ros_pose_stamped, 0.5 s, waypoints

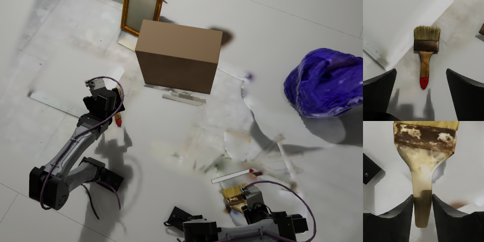R 130 -410 140, 14 25 -96, 77 -64 -5, 31. L 274 323 142, 54 55 -64, 72 -70 0, 86. Camera 66 -144 1178, 26 14 -95, 46 -89 0
right_pose: {position: {x: 0.1301, y: -0.4099, z: 0.1401}, orientation: {x: -0.897, y: -0.418, z: -0.120, w: 0.083}}
right_gripper: {position: 0.0315}
left_pose: {position: {x: 0.2743, y: 0.3235, z: 0.1421}, orientation: {x: -0.833, y: -0.353, z: -0.392, w: 0.165}}
left_gripper: {position: 0.0864}

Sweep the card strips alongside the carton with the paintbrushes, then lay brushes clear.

right_pose: {position: {x: 0.1342, y: -0.4152, z: 0.1186}, orientation: {x: -0.896, y: -0.416, z: -0.117, w: 0.101}}
right_gripper: {position: 0.0000}
left_pose: {position: {x: 0.2742, y: 0.3235, z: 0.1419}, orientation: {x: -0.834, y: -0.352, z: -0.392, w: 0.165}}
left_gripper: {position: 0.0868}
